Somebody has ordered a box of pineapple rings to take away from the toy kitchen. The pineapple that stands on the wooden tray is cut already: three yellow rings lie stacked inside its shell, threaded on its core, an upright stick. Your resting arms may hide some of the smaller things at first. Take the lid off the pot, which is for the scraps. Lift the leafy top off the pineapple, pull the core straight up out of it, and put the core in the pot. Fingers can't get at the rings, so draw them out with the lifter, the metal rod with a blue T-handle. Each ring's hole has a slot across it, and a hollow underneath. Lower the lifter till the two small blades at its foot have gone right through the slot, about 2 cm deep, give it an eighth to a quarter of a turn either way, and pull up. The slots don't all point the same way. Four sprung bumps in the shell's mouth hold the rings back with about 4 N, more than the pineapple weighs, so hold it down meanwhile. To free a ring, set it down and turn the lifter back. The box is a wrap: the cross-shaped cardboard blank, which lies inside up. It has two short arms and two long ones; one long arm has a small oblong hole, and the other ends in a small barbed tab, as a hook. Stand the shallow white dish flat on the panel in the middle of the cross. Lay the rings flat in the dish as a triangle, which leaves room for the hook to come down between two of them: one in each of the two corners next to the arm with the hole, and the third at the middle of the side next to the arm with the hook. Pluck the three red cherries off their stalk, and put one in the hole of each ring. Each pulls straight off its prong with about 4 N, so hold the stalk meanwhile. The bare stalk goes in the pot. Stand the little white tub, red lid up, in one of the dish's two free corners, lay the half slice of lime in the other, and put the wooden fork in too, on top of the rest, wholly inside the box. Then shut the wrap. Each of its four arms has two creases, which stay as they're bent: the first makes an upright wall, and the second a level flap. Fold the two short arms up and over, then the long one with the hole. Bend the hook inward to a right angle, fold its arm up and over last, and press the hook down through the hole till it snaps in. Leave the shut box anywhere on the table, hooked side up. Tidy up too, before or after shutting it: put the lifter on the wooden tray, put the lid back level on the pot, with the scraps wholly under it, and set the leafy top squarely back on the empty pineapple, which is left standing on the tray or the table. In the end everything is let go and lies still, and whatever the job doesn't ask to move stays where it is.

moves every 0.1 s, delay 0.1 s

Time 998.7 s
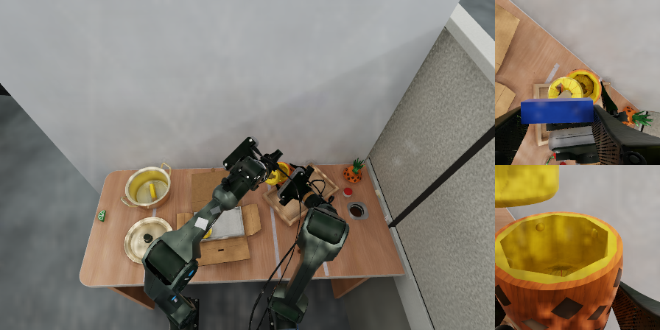C556 R534724393453533582560444557082 L511688368521584549576454547056

L473531479494519517490
L472531479494519517490
L472530479494519517490
L472530479493518517490
